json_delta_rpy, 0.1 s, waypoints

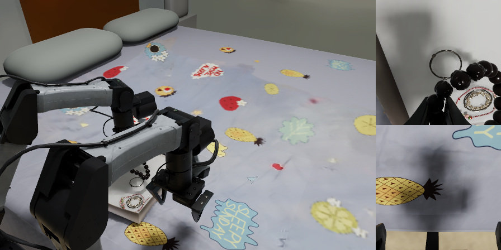R 272 -223 407, -1 0 -100, 1 -100 0, 98. L 381 34 354, -2 -5 -100, -5 -100 5, 15. Camera -119 -486 976, 70 43 -57, 52 -85 0

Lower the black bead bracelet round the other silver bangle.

{"right": {"position": {"x": 0.8, "y": -0.1, "z": 0.0}, "rotation": {"roll": -0.3, "pitch": 0.1, "yaw": 0.3}}, "left": {"position": {"x": 1.3, "y": 7.0, "z": -34.5}, "rotation": {"roll": -0.1, "pitch": 0.2, "yaw": -0.2}, "grip": 0.07}}
